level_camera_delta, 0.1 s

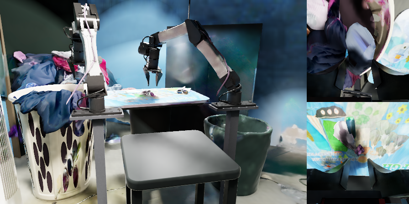R -5 214 1313, -11 97 19, 98 7 20, 45. L -409 168 1275, -17 94 30, 88 1 47, 58. Camera 286, 0 24 97, 100 0 0

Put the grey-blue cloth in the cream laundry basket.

R500500500500500500499 L482495513505501502459
